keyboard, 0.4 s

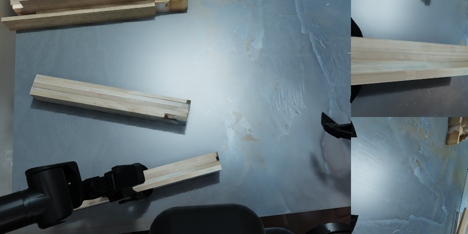R 446 865 275, -38 59 71, 88 -1 48, 94. L -88 981 71, 56 82 15, 26 0 -97, 54. Camera 1012, 0 96 27, 100 0 0

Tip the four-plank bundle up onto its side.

L> d4 r42 w24 k6 q5 l2 x41
